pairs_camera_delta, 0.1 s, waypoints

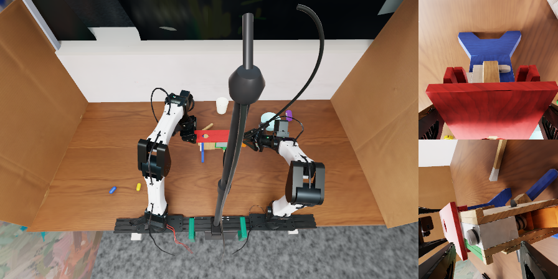R 169 -3 989, -82 -9 57, 39 64 66, 47. L -74 -19 983, 28 51 81, -3 -84 54, 66. Camera 995, 1 -55 -84

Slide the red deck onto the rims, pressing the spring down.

R: position x=+0 y=+1 z=+0 rotation rx=+0.1 ry=+0.3 rz=+0.3 grip=-1 | L: position x=+22 y=-1 z=+3 rotation rx=-0.8 ry=+2.3 rz=+0.3 grip=-5
